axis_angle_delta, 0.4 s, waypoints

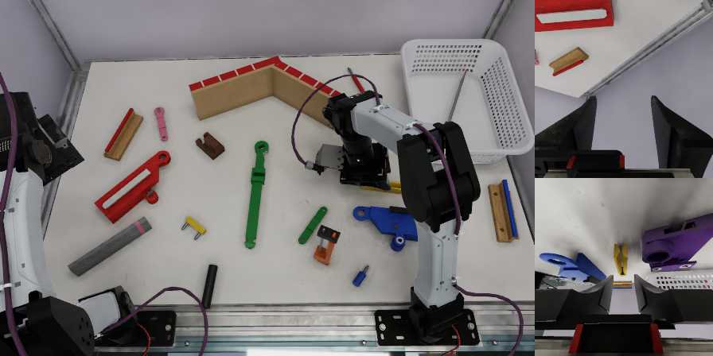R 324 -256 39, -6 -31 -95, 99 -16 -1, 41. L 248 422 221, 49 42 -77, -66 75 -1, 70. Camera -177 -14 929, 50 3 -87, 0 -100 -3

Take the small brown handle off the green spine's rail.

right position: 0.5 2.3 3.2; rotation: 0.95 -0.17 -0.26 11.4; gripper: 8.8
left position: 5.4 -1.6 -0.8; rotation: 0.23 -0.15 0.96 5.5; gripper: 7.0
